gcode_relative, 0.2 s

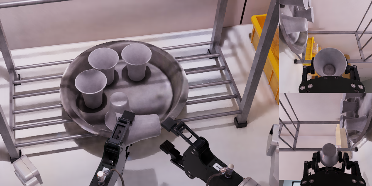R 492 -46 182, 82 57 0, 0 0 -100, 59. L 519 22 181, 86 -51 -1, 0 -1 100, 58. Camera 116 76 782, 62 -12 -78, -18 -98 0

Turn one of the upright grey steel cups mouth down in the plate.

T1 G91 G1 X0.0 Y0.0 Z0.0 A0.0 B0.0 C0.0 S58.3
T2 G91 G1 X-0.6 Y-0.2 Z-0.3 A-0.3 B0.1 C0.1 S17.3
